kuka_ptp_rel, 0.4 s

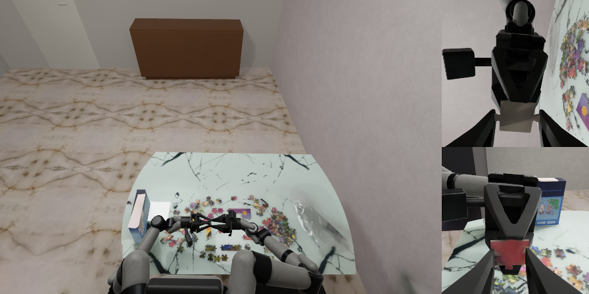R joints -14 68 -46 -111 47 -31 -56, 346 -63 198, 1 100 0, 100 -1 0, 27. L joints 3 30 -17 -111 -54 -68 -13, 348 -44 198, 0 -100 0, -8 0 -100, 37. Camera -105 -69 1245, 67 -2 -74, 0 -100 3

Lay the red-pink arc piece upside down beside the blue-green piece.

R: PTP_REL {A1 0.00, A2 0.00, A3 0.02, A4 0.00, A5 0.02, A6 -0.08, A7 0.00}
R: GRIP(66.2)
L: PTP_REL {A1 -0.38, A2 0.28, A3 -0.23, A4 -0.02, A5 0.28, A6 0.32, A7 -0.38}
L: GRIP(31.8)
